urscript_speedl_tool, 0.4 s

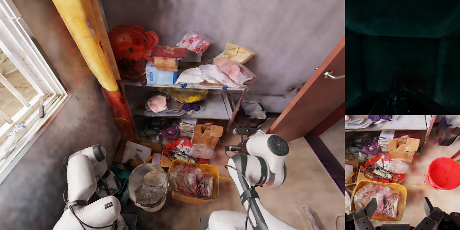R 359 722 411, 3 89 46, 100 -1 -4, 89. L -482 1448 416, 3 100 0, -25 1 -97, 8. Camera 1524, 1 73 68, 100 -1 0

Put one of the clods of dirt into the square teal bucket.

speedl(in_tool([0.000, 0.000, 0.000, 0.00, 0.00, 0.00]), a=5) # right
rq_move(0) # right
speedl(in_tool([0.000, 0.000, 0.046, 0.01, 0.00, 0.00]), a=5) # left
rq_move(255) # left
